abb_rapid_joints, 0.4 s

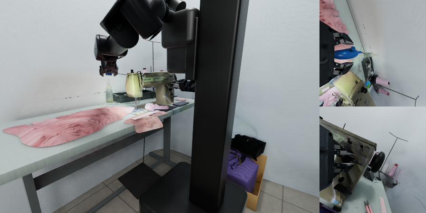R joints 51 -29 40 -110 -78 -64 22, 181 -220 167, 100 -6 -1, -3 -45 -89, 27. L joints 61 44 31 -144 44 21 -9, 323 279 260, 79 -43 -44, -47 -88 0, 60. Camera -513 804 298, 61 -75 -25, -77 -64 0
T_ROB_R: MoveAbsJ [50.7,-29.5,40.1,-110.4,-78.0,-64.0,22.0], vmax, fine, tool0;
T_ROB_R: g_MoveTo 27.3;
T_ROB_L: MoveAbsJ [61.2,44.3,31.3,-143.6,43.7,21.1,-9.0], vmax, fine, tool0;
T_ROB_L: g_MoveTo 60.0;

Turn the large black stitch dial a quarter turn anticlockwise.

T_ROB_R: MoveAbsJ [51.9,-24.5,33.6,-102.5,-47.9,-64.8,1.2], vmax, fine, tool0;
T_ROB_R: g_MoveTo 20.4;
T_ROB_L: g_MoveTo 59.6;
